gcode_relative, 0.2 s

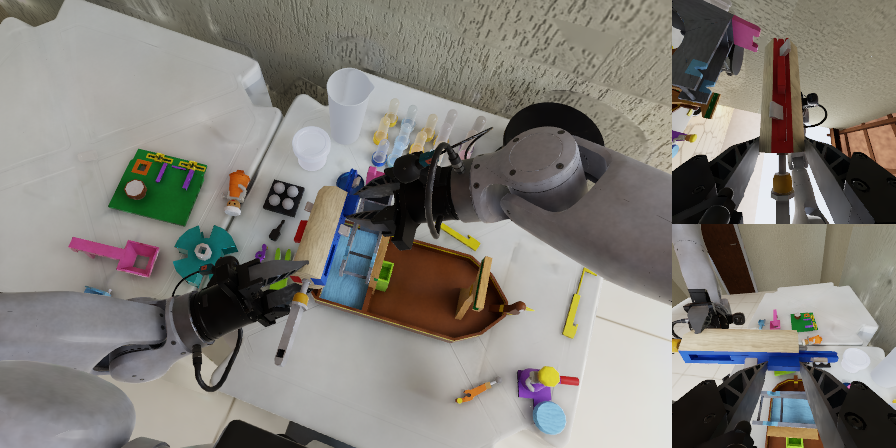R 370 79 309, -13 81 -57, 99 7 -12, 34. L 250 103 311, 59 -78 22, 9 34 94, 46. Camera 100 12 897, 37 13 -92, 34 -94 0

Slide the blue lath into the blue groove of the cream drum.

T1 G91 G1 X-7.3 Y-0.6 Z0.9 A0.0 B0.0 C0.0 S0.0
T2 G91 G1 X0.0 Y0.0 Z0.0 A0.0 B0.0 C0.0 S0.0
